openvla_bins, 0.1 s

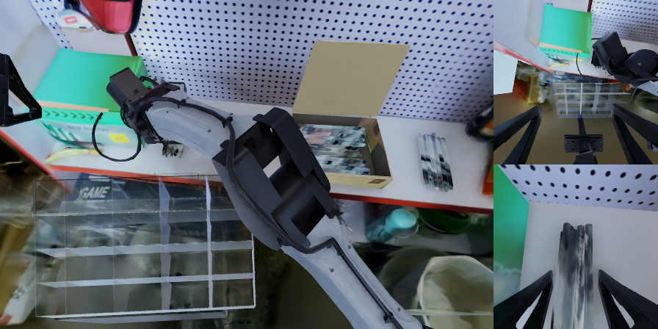R -165 -82 672, -1 -6 100, 100 1 1, 66. L -291 -60 309, -3 7 100, 100 -5 4, 98. Camera 550, 2 -52 -86

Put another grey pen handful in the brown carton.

128 128 128 128 128 128 151 128 128 128 128 128 128 255
